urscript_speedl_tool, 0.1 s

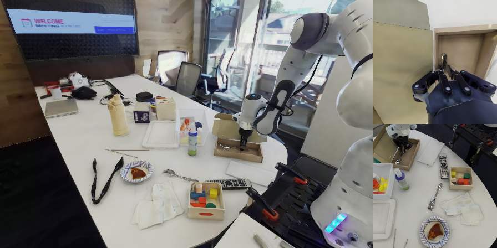R 335 620 906, 6 98 20, -25 21 -94, 20. Camera 642, 1 46 89, 100 -2 0

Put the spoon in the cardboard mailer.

speedl(in_tool([-0.015, 0.010, -0.186, -0.02, 0.02, 0.00]), a=5)
rq_move(188)
